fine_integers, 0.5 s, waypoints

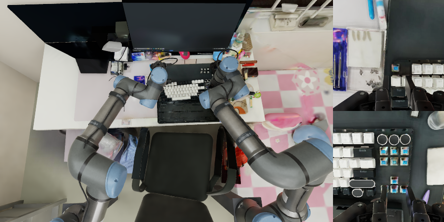R 712 -327 83, 0 0 -100, 7 -100 0, 28. L 752 -3 79, 26 2 -97, 7 -100 0, 25. Camera 310 -30 1156, 24 -1 -97, -3 -100 0
71205,-32689,8320,31375,1039,67,2813,75211,-294,7895,-31046,-1085,-4083,2482

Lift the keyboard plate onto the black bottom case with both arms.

71196,-32588,2259,31378,1038,93,2757,76953,-370,2210,-31053,-1083,-4073,2487
